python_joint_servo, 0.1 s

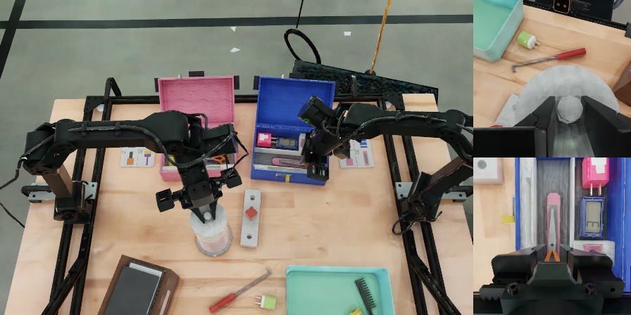R joints -28 88 52 -34 -9 160, 135 -160 79, 3 36 -93, 99 -10 -1, 16. L joints 7 102 93 -70 38 73, -69 87 214, -60 -22 -77, -34 94 0, 17. Camera -304 13 1033, 42 1 -91, 0 -100 -1
right.servo_j([-0.482, 1.536, 0.912, -0.591, -0.149, 2.784])
right.gripper.move(0.016)
left.servo_j([0.124, 1.774, 1.623, -1.223, 0.662, 1.266])
left.gripper.move(0.017)

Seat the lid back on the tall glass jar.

right.gripper.move(0.015)
left.servo_j([0.122, 1.765, 1.614, -1.223, 0.665, 1.270])
left.gripper.move(0.002)
